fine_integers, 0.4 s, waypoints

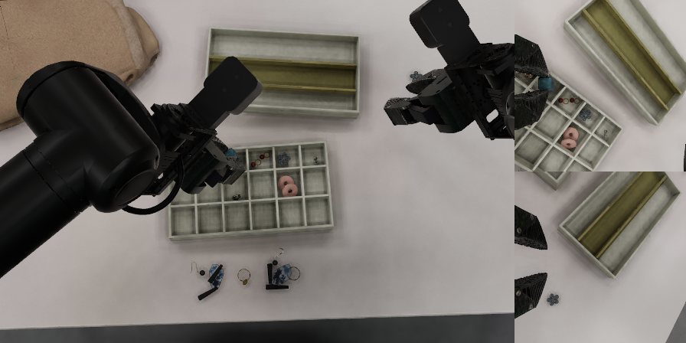R 496 -216 60, 35 26 -90, 59 -81 0, 30. L 422 34 52, 24 -29 -93, -77 -64 0, 17. Camera 157 3 943, 26 -1 -97, -4 -100 0
49570,-21606,5973,-27833,-9105,-6400,3002,42192,3430,5154,26547,-12441,5197,1673

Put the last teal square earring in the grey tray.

51434,-25857,5185,-28353,-7981,-6531,3126,42109,3248,4349,26603,-12354,5134,3180
